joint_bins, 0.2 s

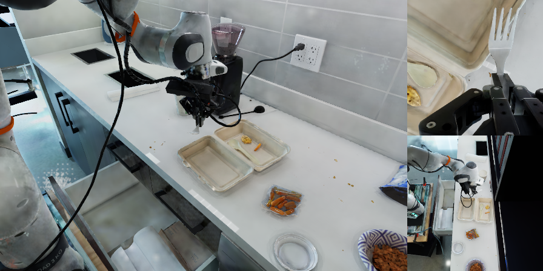R joints -2 9 9 -124 -4 134 -15, 554 66 89, 2 -2 -100, -41 91 -3, 9. Camera 32 -481 576, 57 58 -58, 71 -70 0

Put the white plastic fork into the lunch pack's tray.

121 135 126 139 127 125 91 0
